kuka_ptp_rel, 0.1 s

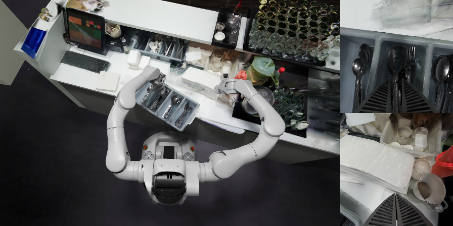R joints 47 -67 -125 -97 134 -46 -38, 608 -349 213, 42 0 -91, -1 -100 -1, 0. L joints -29 11 123 -52 -137 61 21, 619 81 109, 17 -3 -99, -41 -91 -5, 20. Camera -49 8 1393, 37 -1 -93, 2 -100 1

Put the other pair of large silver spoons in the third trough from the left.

L: PTP_REL {A1 0.27, A2 -0.14, A3 0.02, A4 0.23, A5 0.17, A6 -0.08, A7 -0.13}
L: GRIP(21.1)
